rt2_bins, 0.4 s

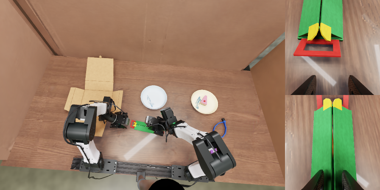R 238 -23 33, 10 62 -78, 99 -15 1, 21. L 243 135 17, -12 -69 -72, -99 12 5, 36. Camera 17 28 932, 44 2 -90, 8 -100 2

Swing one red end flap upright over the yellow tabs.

0 128 128 128 128 128 128 203 128 128 128 128 127 128 158
